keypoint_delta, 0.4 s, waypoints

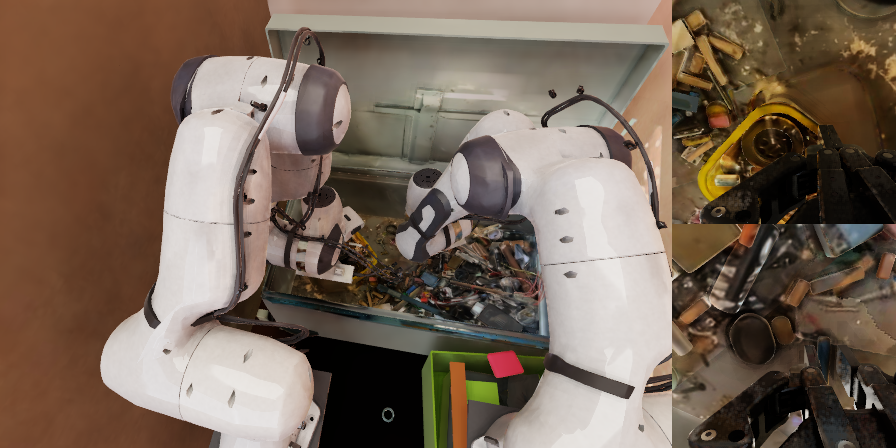R 143 1053 543, 0 100 -1, -94 0 -34, 20. L -93 980 459, 0 100 0, -98 0 19, 0. Camera 1076, -8 85 52, 100 9 0

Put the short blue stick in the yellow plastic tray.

R500512501500500500500500500 L501499501499500499499500499
